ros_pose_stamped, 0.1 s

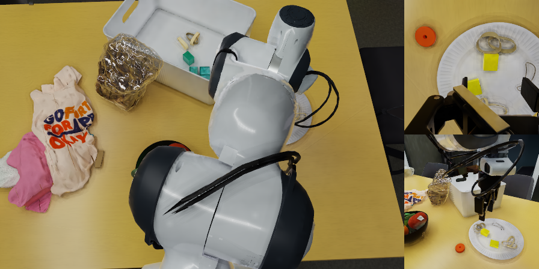R 459 -249 117, -1 1 -100, 99 -12 -1, 67. Camera -2 -5 1014, 40 -5 -92, -14 -99 0
pose: {position: {x: 0.4590, y: -0.2491, z: 0.1167}, orientation: {x: -0.748, y: -0.664, z: -0.001, w: 0.006}}
gripper: {position: 0.0674}

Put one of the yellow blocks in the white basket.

pose: {position: {x: 0.4660, y: -0.2567, z: 0.1149}, orientation: {x: -0.754, y: -0.657, z: 0.000, w: -0.003}}
gripper: {position: 0.0676}
